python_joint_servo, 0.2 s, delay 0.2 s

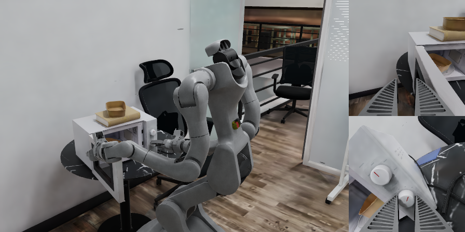R joints -99 4 -4 -93 40 17 -1, 371 -249 101, 96 -16 -24, -27 -72 -64, 36. L joints 86 2 -20 -123 12 35 -54, 414 229 231, 81 -43 -41, -47 -88 1, 38. Base. Camera -711 1260 963, 50 -80 -34, -85 -53 0
right.servo_j([-1.731, 0.063, -0.069, -1.628, 0.694, 0.300, -0.019])
right.gripper.move(0.036)
left.servo_j([1.496, 0.039, -0.354, -2.148, 0.216, 0.612, -0.938])
left.gripper.move(0.038)
base.move(0.000, 0.000, 0.000)

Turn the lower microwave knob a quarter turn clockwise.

right.servo_j([-1.717, 0.087, -0.012, -1.561, 0.966, 0.269, 0.222])
right.gripper.move(0.033)
left.gripper.move(0.040)
